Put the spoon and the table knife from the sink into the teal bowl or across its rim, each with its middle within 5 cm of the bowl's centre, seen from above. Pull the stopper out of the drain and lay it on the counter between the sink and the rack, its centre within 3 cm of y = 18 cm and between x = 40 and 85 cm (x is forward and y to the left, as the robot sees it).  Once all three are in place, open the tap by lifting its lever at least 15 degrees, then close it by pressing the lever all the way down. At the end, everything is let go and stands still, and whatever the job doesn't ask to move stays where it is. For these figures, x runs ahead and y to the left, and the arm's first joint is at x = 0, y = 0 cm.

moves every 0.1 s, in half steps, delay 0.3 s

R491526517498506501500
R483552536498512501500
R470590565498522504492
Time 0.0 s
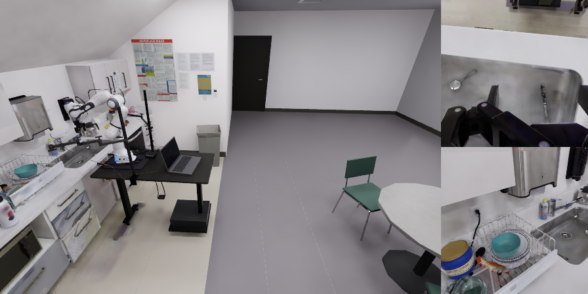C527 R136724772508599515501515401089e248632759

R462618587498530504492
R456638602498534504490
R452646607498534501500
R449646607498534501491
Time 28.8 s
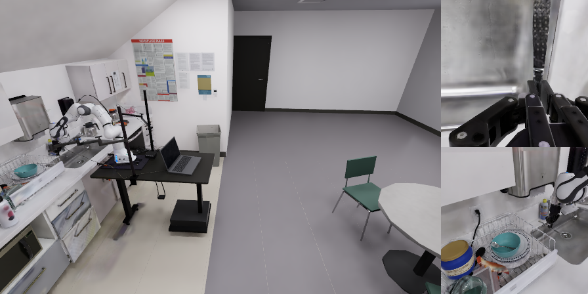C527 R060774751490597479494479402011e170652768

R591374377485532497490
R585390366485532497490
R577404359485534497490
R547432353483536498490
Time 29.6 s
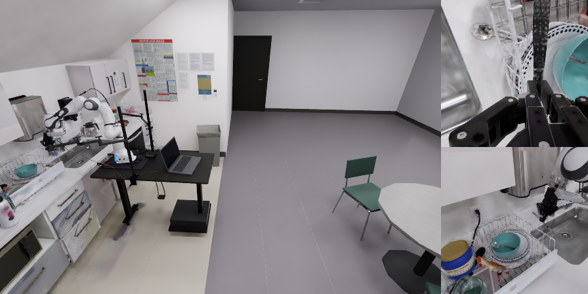C527 R070741709480592465467460415011e187639757

R396560391483532498490
R402556412486526498490
R413546429490522497490
R442526456494514499490
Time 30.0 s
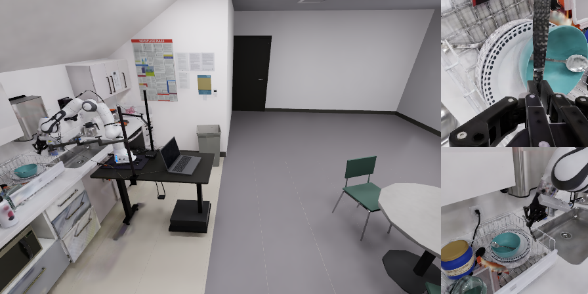C527 R062746693474588461456453424011e181643754

R467506475499510498490
R484492487502506499490
R495484494
R501484494
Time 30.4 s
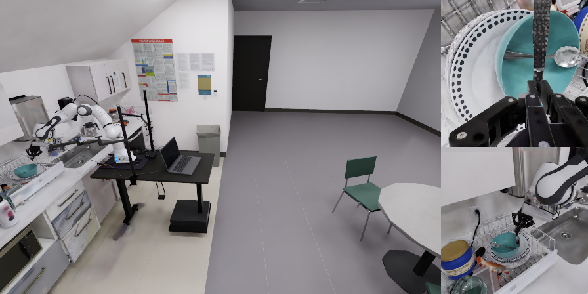C527 R051754685471586458450449430011e170651751

R506486495
R509490495
R512492498
R511494504
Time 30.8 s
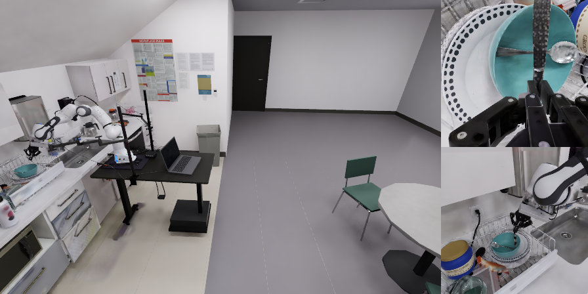C527 R049753684470586459449449430011e169652750

R508494507
R508496507
R507498505
R506500501
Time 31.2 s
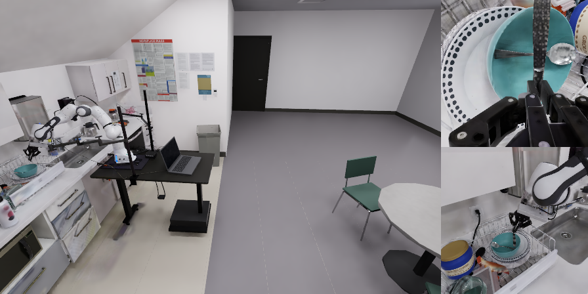C527 R050752684471587460449450430011e169652750

R506502501
R506504501
R506504501
R503502500
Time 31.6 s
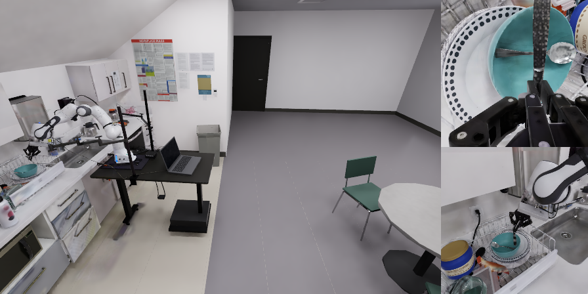C527 R050752684471587460448451430011e170652750

hold
hold
hold
hold
hold
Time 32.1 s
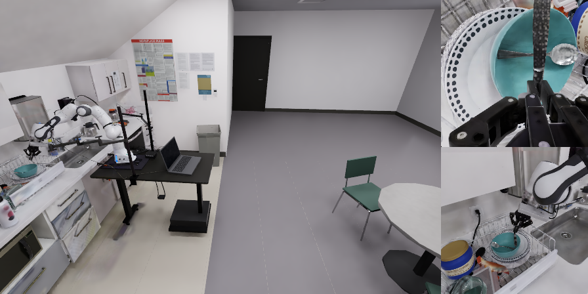C527 R051752684471587460448451430011e169652749

hold
R485520484
R472538468
R461558454
R444574442
R441576448
R444570458
R451560470
R455552479
